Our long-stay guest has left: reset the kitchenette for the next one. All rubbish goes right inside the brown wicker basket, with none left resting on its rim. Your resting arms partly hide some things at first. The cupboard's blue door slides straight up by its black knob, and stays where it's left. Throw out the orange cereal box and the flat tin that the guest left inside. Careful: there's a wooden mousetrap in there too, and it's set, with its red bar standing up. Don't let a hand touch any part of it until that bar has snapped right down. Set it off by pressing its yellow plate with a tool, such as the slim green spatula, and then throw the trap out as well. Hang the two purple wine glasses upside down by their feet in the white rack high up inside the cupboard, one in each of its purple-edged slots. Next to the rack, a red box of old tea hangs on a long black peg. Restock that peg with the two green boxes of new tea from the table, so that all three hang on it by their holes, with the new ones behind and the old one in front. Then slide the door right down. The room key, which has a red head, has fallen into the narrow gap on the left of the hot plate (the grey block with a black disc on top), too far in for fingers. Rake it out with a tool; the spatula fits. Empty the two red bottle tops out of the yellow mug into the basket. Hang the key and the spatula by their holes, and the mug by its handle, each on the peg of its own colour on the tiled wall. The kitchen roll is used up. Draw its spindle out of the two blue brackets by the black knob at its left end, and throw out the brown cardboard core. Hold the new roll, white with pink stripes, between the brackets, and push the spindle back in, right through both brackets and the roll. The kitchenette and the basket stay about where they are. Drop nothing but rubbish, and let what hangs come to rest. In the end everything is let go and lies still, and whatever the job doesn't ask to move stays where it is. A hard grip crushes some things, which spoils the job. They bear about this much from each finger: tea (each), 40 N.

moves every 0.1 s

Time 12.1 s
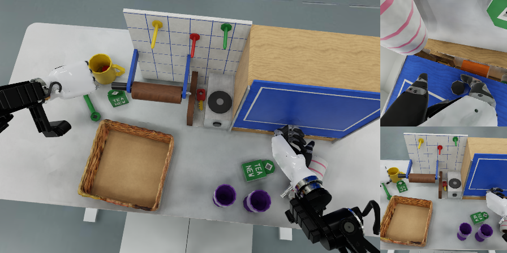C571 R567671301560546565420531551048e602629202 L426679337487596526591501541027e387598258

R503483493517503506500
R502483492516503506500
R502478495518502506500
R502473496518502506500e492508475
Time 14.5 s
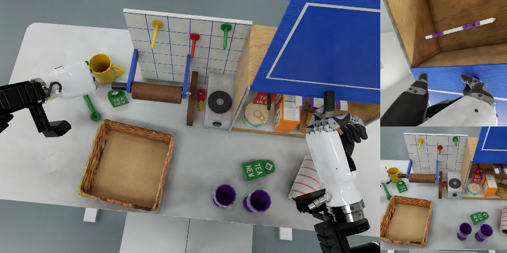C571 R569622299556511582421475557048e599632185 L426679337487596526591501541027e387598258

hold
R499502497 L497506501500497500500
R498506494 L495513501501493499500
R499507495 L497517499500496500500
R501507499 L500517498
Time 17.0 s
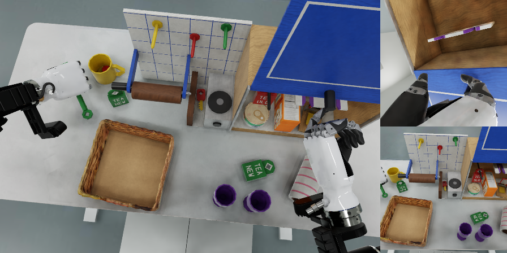C571 R568624297555511583421475556048e595636181 L422678336486596525589500546012e386596256

L497491500
L498490500
L498490501
Re494506498 L499491501
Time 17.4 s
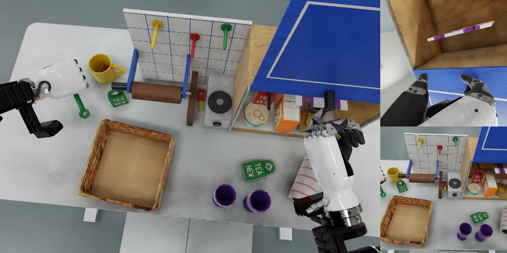C571 R568624297555511583421475556048e595636181 L421676336486596525589501546012e385595255

Re493506497 L499491501
R500502500 L499492501
L499492501
L499495501
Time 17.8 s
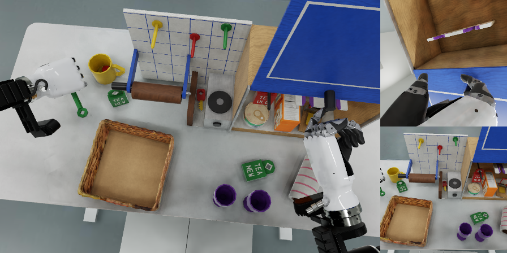C571 R568624297555511583421475556048e594637181 L421674335486596525589501546012e384594254

L500496501
L500497501
L500497501
L500498501
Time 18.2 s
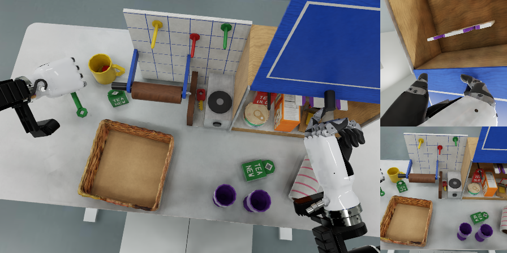C571 R568624297555511583421475556048e593638181 L420674335486596525589501546012e384593254

L501498501
L501498501
L500498501
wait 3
R496506495500497498500 L505488496497501497491
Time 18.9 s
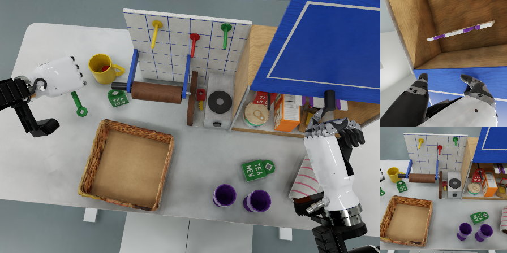C571 R568624297555510583421475555048e593637180 L421672335488596524589500546012e384593254

R492513490500495495500 L509476492494501494491
R490515488499493494500 L512469491495501493491
R489512488498492494500 L514469489495501493491
R489510488499493494500 L515470489495501493491
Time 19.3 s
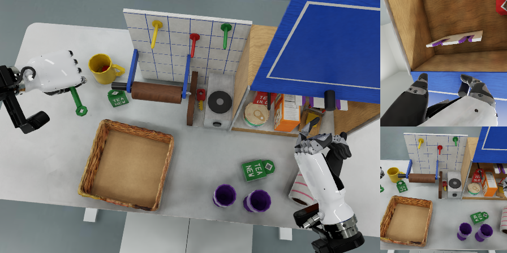C571 R563628292547506588414482547048e595633175 L426661330498599515589495545012e382589251

R486506488500491494500 L516471489496501493491
R483503489500489494500 L518472488496501494491
R483501490501490493500 L519473488495501494491
R482498491501489494493 L522474489496501494491
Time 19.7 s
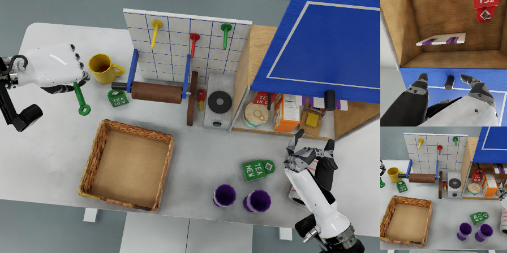C571 R557629289535502594407489535048e597628173 L433651326506599509589490545012e381586249

R480495491501488495493 L523476488496501494491
R481493492502489495500 L523478488496501494491
R479491493503489495500 L523479489497501495491
R478489495504489495500 L526480488497502495491
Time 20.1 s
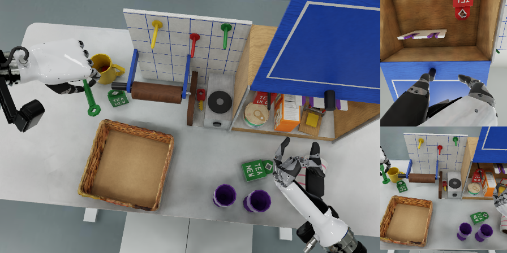C571 R548627285518497598402496517042e601623174 L444640320516599502588485545012e381584248

R477488495504489495500 L528480488496502495491
R486492497502493497500 L517488493498501497491
R483491498503493497493 L519490493498502497491
R476490498505490496493 L526488490496502496491
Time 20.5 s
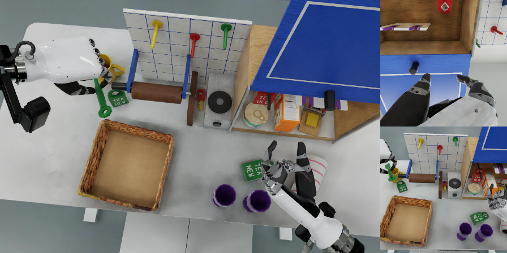C571 R540624283505493600400501505037e602622178 L453635316522598497588482545012e382583249

R473487498506489496500 L532484489497503495491
R485490500504494498500 L519491493498502497491
R482492502504494498500 L520493493497502497491
R473493502506491497500 L528490491496502496491
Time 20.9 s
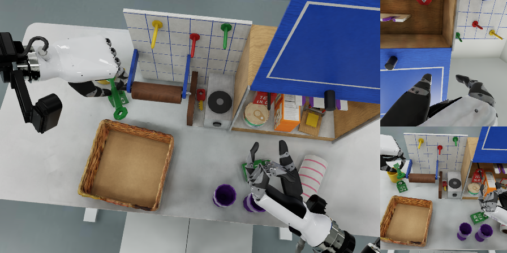C571 R531622283493488599400506493035e603625184 L462630313527596491587479544012e384583251

R470488504508490497500 L534488490496503495491
R482490504505494498500 L521494494498503497491
R483491506506495499500 L521496494497503497491
R477496507507494499500 L529494493495503496491e513496513
